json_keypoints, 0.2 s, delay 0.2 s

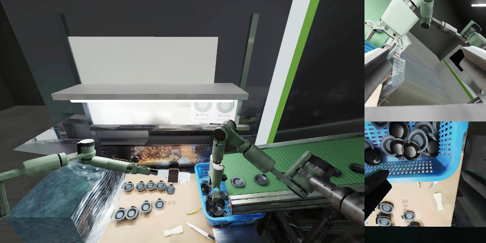R 589 -150 215, 0 0 -100, -100 -1 0, 75. L 551 117 380, -24 -97 1, -68 18 71, 75. Base. Camera 95 0 843, 90 0 -44, 0 -100 0
{"right": {"points": [588.0, -149.1, 335.2, 636.3, -149.2, 215.4, 540.9, -150.0, 215.0]}, "left": {"points": [580.6, 233.0, 379.3, 518.9, 125.1, 414.2, 583.8, 108.2, 346.3]}, "base": [0.0, 0.0, 0.000]}

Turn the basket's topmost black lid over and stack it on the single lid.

{"right": {"points": [588.0, -149.2, 335.2, 636.2, -149.1, 215.4, 540.8, -149.9, 215.0]}, "left": {"points": [580.6, 233.1, 379.4, 519.0, 125.1, 414.4, 583.8, 108.3, 346.4]}, "base": [12.6, 0.0, 0.000]}
